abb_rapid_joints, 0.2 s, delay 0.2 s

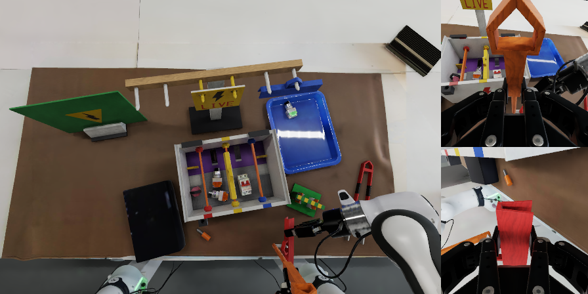R joints -9 -27 5 -153 50 91 -32, 278 -222 188, -31 77 -56, 0 -59 -81, 37. L joints 10 -49 -74 -109 2 123 -71, 236 -152 379, 81 -3 -58, 2 -100 8, 20. Camera 454 18 866, 15 -2 -99, 0 -100 2
T_ROB_R: MoveAbsJ [-8.5,-27.0,5.1,-152.8,50.0,91.4,-31.7], vmax, fine, tool0;
T_ROB_R: g_MoveTo 37.1;
T_ROB_L: MoveAbsJ [10.0,-48.9,-74.2,-109.0,1.7,123.3,-71.3], vmax, fine, tool0;
T_ROB_L: g_MoveTo 20.2;

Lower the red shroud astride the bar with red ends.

T_ROB_R: MoveAbsJ [-7.9,-16.2,1.2,-151.7,55.3,87.2,-43.6], vmax, fine, tool0;
T_ROB_R: g_MoveTo 0.0;
T_ROB_L: g_MoveTo 0.3;
